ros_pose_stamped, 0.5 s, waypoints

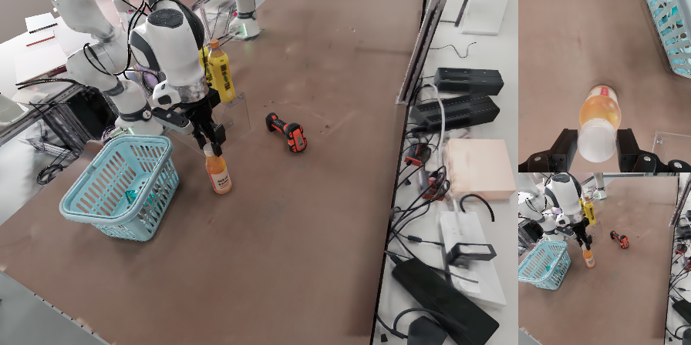R 468 -162 189, 0 0 -100, -98 20 0, 39. Camera 874 -607 718, -33 57 -75, 92 38 -11
pose: {position: {x: 0.4683, y: -0.1622, z: 0.1891}, orientation: {x: -0.632, y: 0.775, z: 0.001, w: 0.000}}
gripper: {position: 0.0391}

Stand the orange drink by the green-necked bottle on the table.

pose: {position: {x: 0.4491, y: -0.1427, z: 0.2373}, orientation: {x: -0.635, y: 0.772, z: 0.007, w: 0.007}}
gripper: {position: 0.0633}
